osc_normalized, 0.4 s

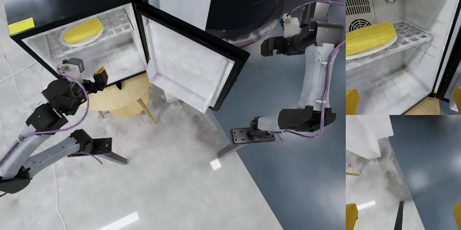R 274 -438 320, 48 2 -88, 2 -100 -1, 93. L 228 282 346, 95 -26 -18, -26 -96 4, 92. Camera -197 2 978, 33 -2 -95, -7 -100 -1

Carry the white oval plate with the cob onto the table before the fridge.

[0.000, 0.000, 0.000, 0.000, 0.000, 0.000, -1.00, -0.013, 0.126, 0.019, -0.014, -0.025, 0.057, -1.00]
